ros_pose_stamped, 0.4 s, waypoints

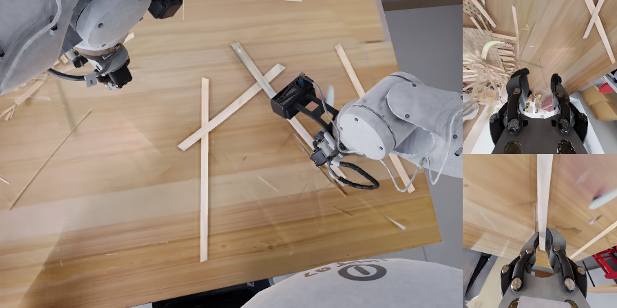R 283 -174 24, 0 1 -100, 54 -84 -1, 12. L 426 172 157, 0 0 -100, -85 -53 0, 40. Camera 181 160 857, 14 -20 -97, -17 -97 18
right_pose: {position: {x: 0.2828, y: -0.1736, z: 0.0244}, orientation: {x: -0.960, y: -0.279, z: 0.001, w: 0.006}}
right_gripper: {position: 0.0116}
left_pose: {position: {x: 0.4257, y: 0.1716, z: 0.1567}, orientation: {x: 0.873, y: -0.487, z: 0.002, w: 0.001}}
left_gripper: {position: 0.0402}

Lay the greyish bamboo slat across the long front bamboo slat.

right_pose: {position: {x: 0.2861, y: -0.1725, z: 0.0156}, orientation: {x: -0.957, y: -0.291, z: -0.003, w: 0.002}}
right_gripper: {position: 0.0000}
left_pose: {position: {x: 0.4257, y: 0.1718, z: 0.1566}, orientation: {x: 0.873, y: -0.487, z: 0.002, w: 0.000}}
left_gripper: {position: 0.0408}
